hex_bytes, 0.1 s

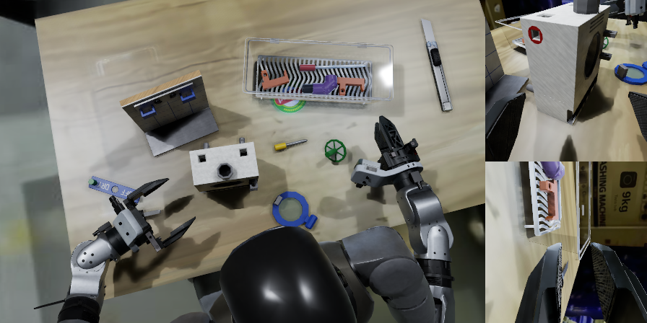R 254 848 213, -27 25 93, 4 -96 28, 21. L -116 837 71, 80 16 58, 59 -1 -81, 80. Camera 931, 0 99 17, 100 0 0

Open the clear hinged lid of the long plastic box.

7EB8008057D97E67F6BE57FB8117FB81580A7FB057
